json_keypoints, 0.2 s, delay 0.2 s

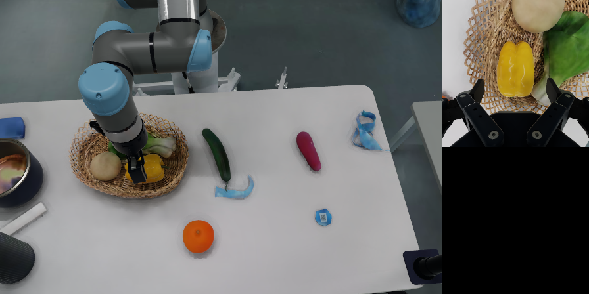R 534 140 96, -1 -1 -100, -82 -58 1, 88. Camera 778 459 856, -42 -19 -89, -41 91 0
{"arm": {"points": [535.1, 141.4, 215.9, 578.3, 171.4, 95.4, 490.5, 109.3, 96.4]}}

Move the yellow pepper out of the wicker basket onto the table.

{"arm": {"points": [534.8, 141.3, 195.4, 577.9, 171.3, 74.9, 490.1, 109.1, 76.0]}}
